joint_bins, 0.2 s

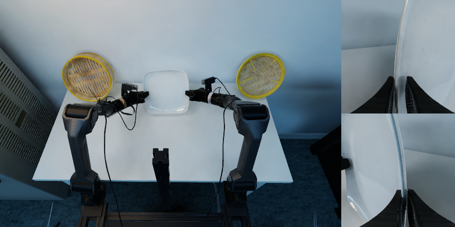R joints 1 115 -62 -74 -48 69, 464 -123 127, 57 74 -37, 60 -68 -43, 5. L joints -5 120 -59 55 -54 -56, 473 101 116, 64 -71 -27, -59 -69 42, 12. Camera -194 -36 920, 55 1 -83, -1 -100 -1

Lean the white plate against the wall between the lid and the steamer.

129 141 110 140 128 112 0 129 142 104 126 127 135 0
